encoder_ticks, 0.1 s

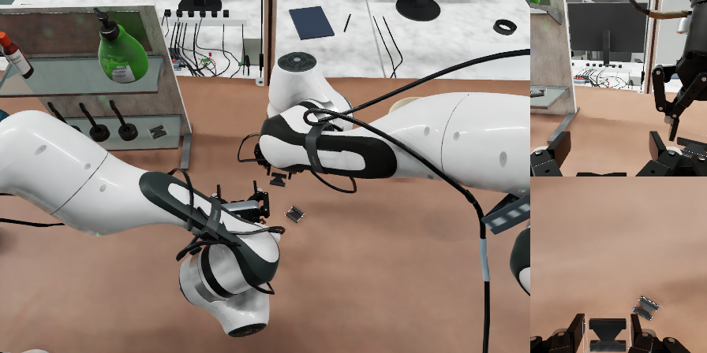R joints 51 33 -8 -93 10 126 49, 486 -31 145, -2 5 -100, -17 -98 -5, 52. L joints -15 44 -57 -127 117 79 -146, 430 76 175, 97 12 -22, 13 -99 3, 85. Camera 14 2 887, 53 0 -85, 2 -100 1
2631,2418,1956,993,2159,3486,2605,52,1872,2551,1394,606,3378,2950,391,85

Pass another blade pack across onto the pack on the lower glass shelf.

2654,2397,1948,1002,2117,3441,2613,11,1840,2544,1381,606,3395,2957,432,84
